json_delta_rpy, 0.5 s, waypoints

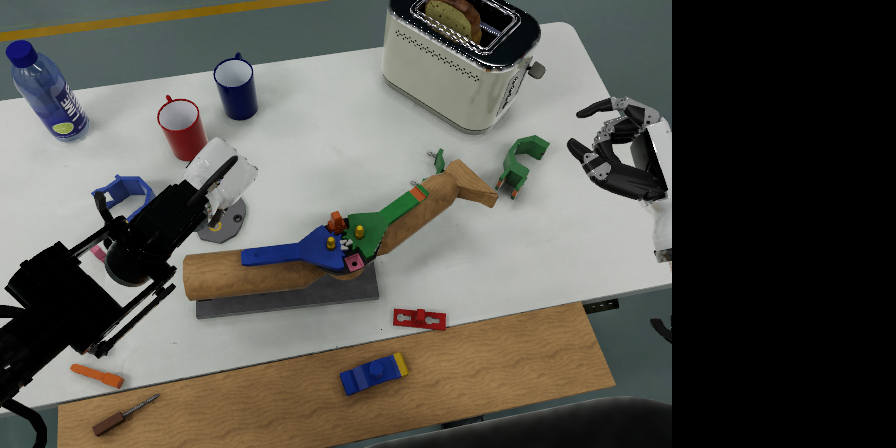R 419 -286 378, 37 81 45, 78 -53 32, 26, tips -59 125 175, -65 175 194, -64 126 142, -82 132 131, -102 138 120. L 546 111 130, 12 2 -99, 75 -65 8, 22, tips 20 126 183, 21 185 193, 28 136 142, 50 141 136, 71 145 129. Camera 98 30 867, 46 -8 -89, -17 -99 0

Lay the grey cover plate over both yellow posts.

{"right": {"rotation": {"roll": 0.0, "pitch": 0.0, "yaw": -0.1}, "grip": 0.33, "thumb": {"thumb_x": 0.1, "thumb_y": 0.5, "thumb_z": -0.2}}, "left": {"position": {"x": 33.5, "y": 64.4, "z": -70.6}, "rotation": {"roll": -3.0, "pitch": 3.7, "yaw": 16.5}, "grip": 0.30, "thumb": {"thumb_x": 0.0, "thumb_y": 0.4, "thumb_z": -0.1}, "index": {"index_x": 0.0, "index_y": -0.7, "index_z": -0.1}, "middle": {"middle_x": -0.1, "middle_y": 0.0, "middle_z": -0.1}, "ring": {"ring_x": 0.0, "ring_y": 0.0, "ring_z": -0.1}}}
